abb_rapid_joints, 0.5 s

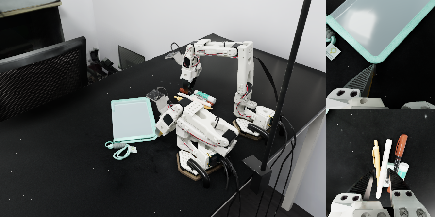R joints -14 9 4 73 -83, 214 -67 53, 8 1 -100, 32 -95 1, 20. L joints -18 -103 91 72 -84, 123 127 26, 52 6 -85, 23 -97 6, 114. Camera -404 556 587, 63 -52 -58, -64 -77 0
T_ROB_R: MoveAbsJ [-14.4,9.4,4.2,72.8,-82.8], vmax, fine, tool0;
T_ROB_R: g_MoveTo 20.0;
T_ROB_L: MoveAbsJ [-17.7,-103.2,91.3,72.0,-83.9], vmax, fine, tool0;
T_ROB_L: g_MoveTo 113.6;

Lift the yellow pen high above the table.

T_ROB_R: MoveAbsJ [-17.1,15.8,2.4,68.1,-84.6], vmax, fine, tool0;
T_ROB_R: g_MoveTo 19.9;
